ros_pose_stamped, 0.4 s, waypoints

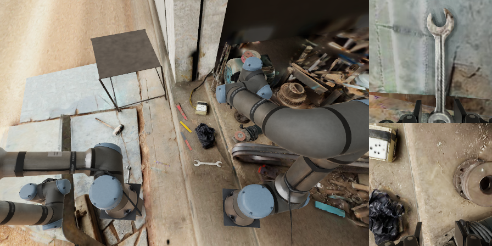R 518 -277 190, 0 0 -100, 12 -99 0, 45. L 13 712 -178, 0 0 -100, 31 -95 0, 44. Camera -121 -10 1073, 50 1 -87, 5 -100 2
right_pose: {position: {x: 0.5184, y: -0.2770, z: 0.1901}, orientation: {x: -0.998, y: -0.060, z: 0.002, w: 0.001}}
right_gripper: {position: 0.0445}
left_pose: {position: {x: 0.0127, y: 0.7117, z: -0.1780}, orientation: {x: -0.987, y: -0.159, z: 0.000, w: 0.001}}
left_gripper: {position: 0.0436}

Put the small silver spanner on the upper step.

right_pose: {position: {x: 0.5185, y: -0.2773, z: 0.1900}, orientation: {x: -0.998, y: -0.059, z: 0.001, w: 0.001}}
right_gripper: {position: 0.0442}
left_pose: {position: {x: 0.0133, y: 0.7097, z: -0.1811}, orientation: {x: -0.987, y: -0.160, z: 0.002, w: -0.004}}
left_gripper: {position: 0.0442}
